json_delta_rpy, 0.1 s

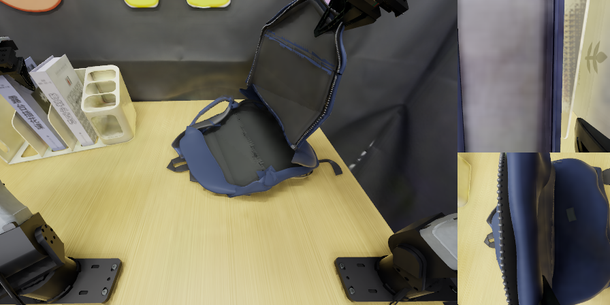R 283 -160 361, 52 42 -74, 27 -91 -33, 5. L 399 574 205, 29 10 -95, 35 -94 1, 60. Camera -84 2 422, 72 -1 -69, -1 -100 0

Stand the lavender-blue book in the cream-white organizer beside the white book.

{"right": {"grip": 0.00}, "left": {"position": {"x": -7.0, "y": -3.9, "z": 9.3}, "rotation": {"roll": 1.3, "pitch": -3.0, "yaw": -0.4}}}
